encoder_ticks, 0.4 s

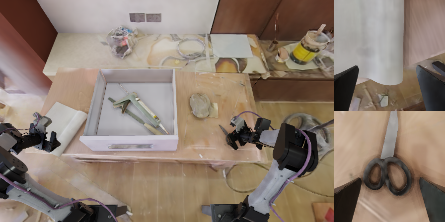R joints -23 130 58 0 -33 -58, 373 -394 18, 45 40 -79, 65 -76 -1, 86. L joints 48 127 81 -31 34 67, 335 583 102, 53 -24 -81, -39 -92 1, 86. Camera 63 0 977, 45 -1 -89, 0 -100 1
1785,3528,2707,2052,1669,1389,86,2594,3496,2967,1691,2434,2814,86

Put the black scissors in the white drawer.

1787,3530,2710,2048,1670,1390,81,2594,3496,2967,1691,2434,2814,87
